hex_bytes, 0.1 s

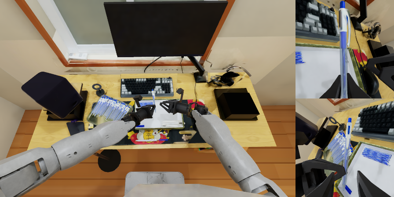R 87 755 363, -86 32 40, 50 71 50, 31. L 34 783 357, 64 42 64, 68 -70 -23, 8. Base. Head 0 62. Camera 925, 0 89 46, 100 0 0

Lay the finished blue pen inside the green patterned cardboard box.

81B8087FD805821823A6D7F081981A7E580C7DEFFF800800800800800
